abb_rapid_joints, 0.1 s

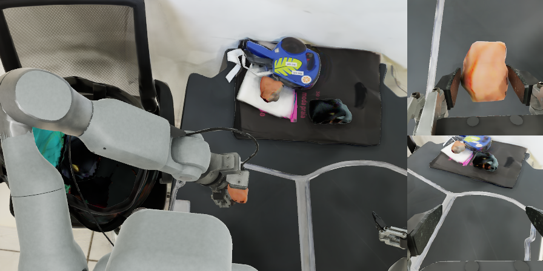R joints -131 51 109 121 49 -34 -55, 299 -437 223, 73 33 -60, 41 -91 -1, 100. L joints 123 77 -78 -116 -101 27 -2, 338 -81 76, 7 -33 -94, -100 -5 -6, 57. Camera -70 -55 1390, 39 5 -92, 12 -99 0
T_ROB_R: MoveAbsJ [-130.6,51.3,108.8,121.4,49.1,-34.1,-55.0], vmax, fine, tool0;
T_ROB_R: g_MoveTo 100.4;
T_ROB_L: MoveAbsJ [123.2,76.9,-77.7,-116.2,-101.3,26.7,-1.5], vmax, fine, tool0;
T_ROB_L: g_MoveTo 57.5;

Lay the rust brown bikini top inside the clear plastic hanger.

T_ROB_L: MoveAbsJ [126.1,80.4,-78.8,-114.6,-104.0,26.6,-5.1], vmax, fine, tool0;
T_ROB_L: g_MoveTo 16.1;
